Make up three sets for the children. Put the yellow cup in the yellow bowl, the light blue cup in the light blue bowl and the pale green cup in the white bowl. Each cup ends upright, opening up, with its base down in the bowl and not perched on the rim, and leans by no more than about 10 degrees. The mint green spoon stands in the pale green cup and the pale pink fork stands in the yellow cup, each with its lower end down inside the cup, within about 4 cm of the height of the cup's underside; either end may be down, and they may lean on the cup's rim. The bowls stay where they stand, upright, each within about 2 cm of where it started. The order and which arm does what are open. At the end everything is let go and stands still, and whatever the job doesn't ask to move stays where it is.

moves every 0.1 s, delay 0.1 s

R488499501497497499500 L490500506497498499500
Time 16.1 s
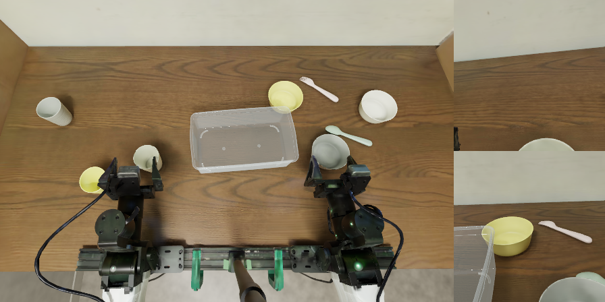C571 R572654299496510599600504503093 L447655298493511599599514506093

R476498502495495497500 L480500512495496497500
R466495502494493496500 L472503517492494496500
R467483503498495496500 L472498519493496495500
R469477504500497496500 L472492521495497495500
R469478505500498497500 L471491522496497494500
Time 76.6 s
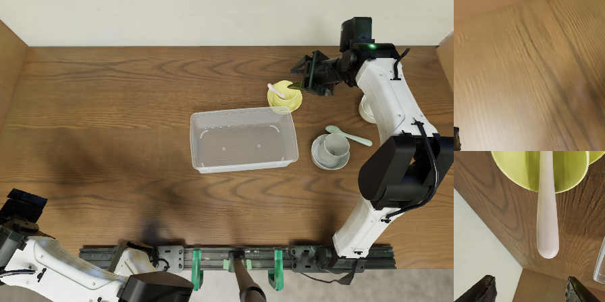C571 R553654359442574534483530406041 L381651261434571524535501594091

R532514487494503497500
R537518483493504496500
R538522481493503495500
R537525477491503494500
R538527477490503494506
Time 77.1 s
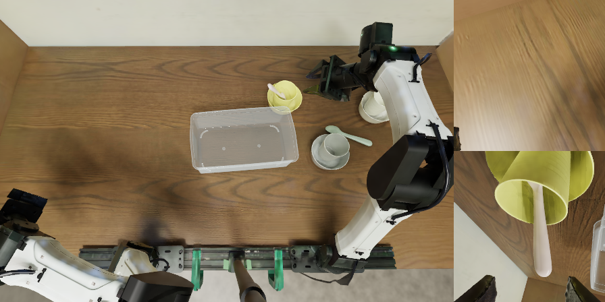C571 R566657355446577534479526406041 L381651261434571524535501594091

R539527477490503494506
R539528477490503494506
R539530476490503494500
R538532476489503494500
R538533475488503494500
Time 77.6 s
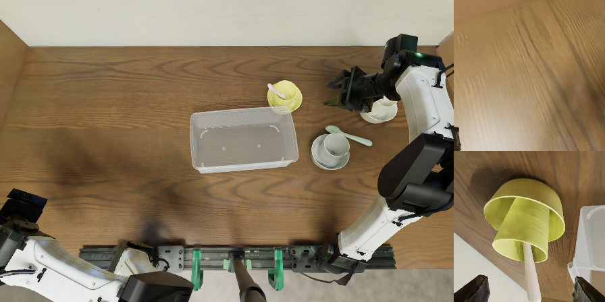C571 R582661349452582531474521406049 L381651261434571524535501594091

R538535475487503494500
R539537475487503494500
R539540475486503495500
R539543474485503496500
R538545474484503496500
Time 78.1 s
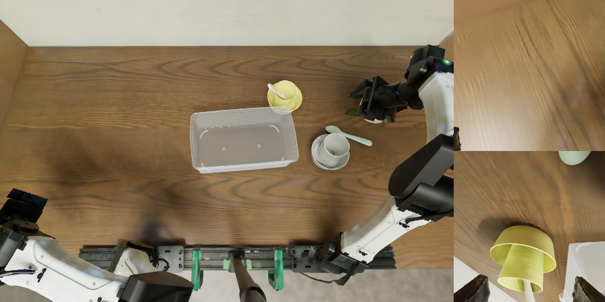C571 R599665343460587529469517406049 L381651261434571524535501594091

R538542476485503496500
R526534482488501497500
R524530485489501497500
R523527486490501497500
R525527486490502497500
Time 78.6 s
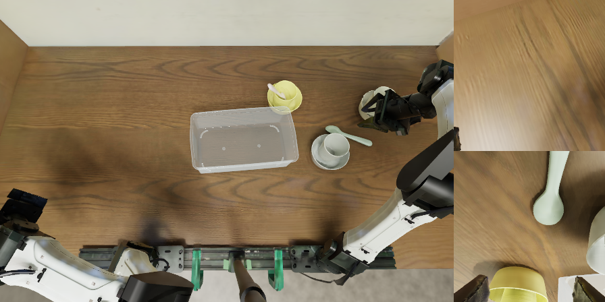C571 R611672337464590523466510407049 L381651261434571524535501594091

R519526487490501498500
R515525488491501498500
R512524489491500499500
R513524489491501499500
R512524489491501499500
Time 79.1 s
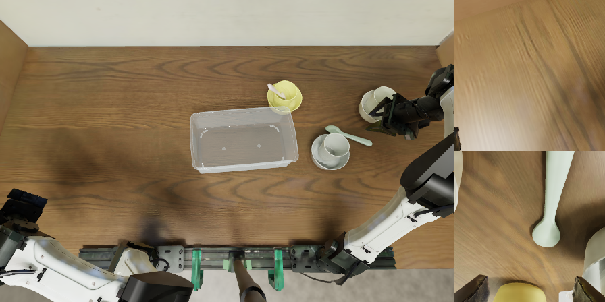C571 R617675334467592521464508407049 L381651261434571524535501594091

R510524489491501499500
R509523490492501500500
R510523489492501500500
R510523489491501500500
R507522491492500500500
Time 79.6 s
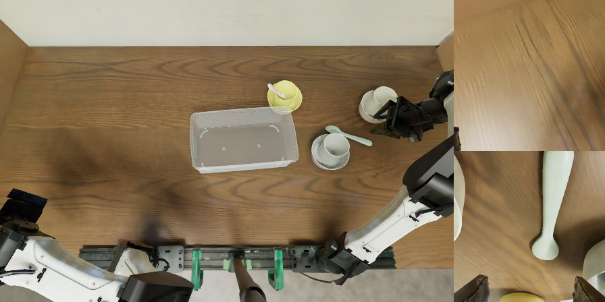C571 R621676333469593519462506408049 L381651261434571524535501594091

R504520492492500500500
R502519493493500501500
R502519493493500501500
R501520493493500501500
R501520493493500501500
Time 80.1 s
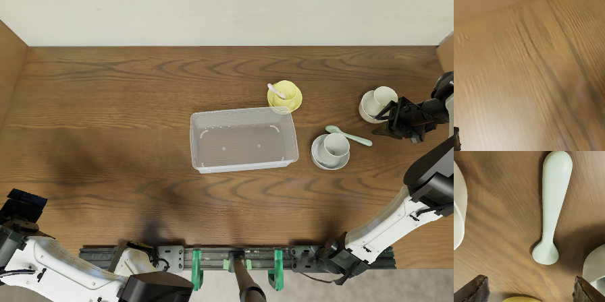C571 R622677332469593518462506408049 L381651261434571524535501594091

R501517493494500501500
R500510495496500500500
R500504497
R500501498
R499501499
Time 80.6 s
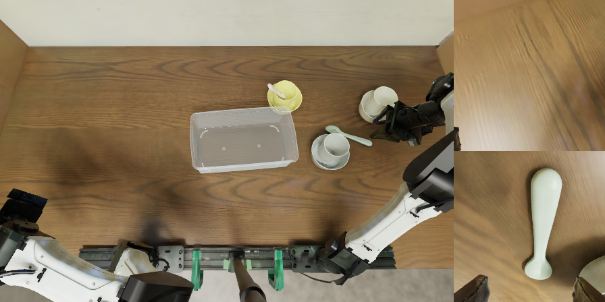C571 R623681331469594513462501407049 L381651261434571524535501594091

hold
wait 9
R498510494
R498518489
R498526488
R501523492501501500500
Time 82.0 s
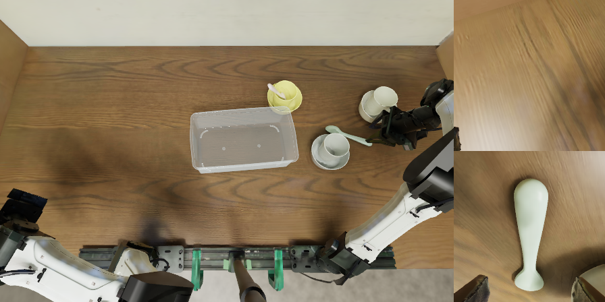C571 R622687328467594511462498407049 L381651261434571524535501594091

R501519496
R501511498
R501510499
R501512499
R501514498
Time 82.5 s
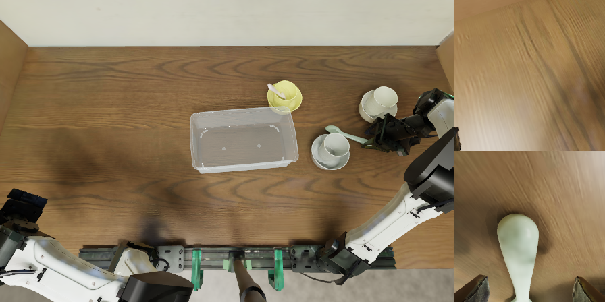C571 R622693327468594512462499408049 L381651261434571524535501594091

R500514497
R501512498
R501512499
R501512499
R501512498
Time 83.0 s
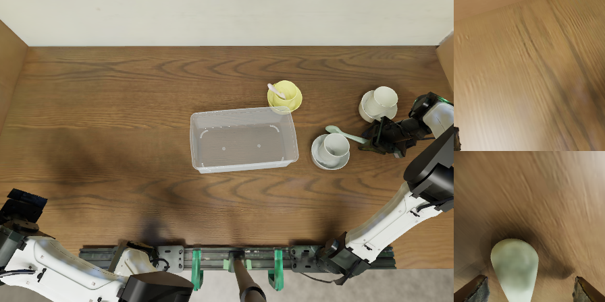C571 R621697326468594512462499408049 L381651261434571524535501594091

R500510498
R500510497
R500510497
R500510497
R500510497
R500510497
R500510497
R500510497
R500510497499501500489
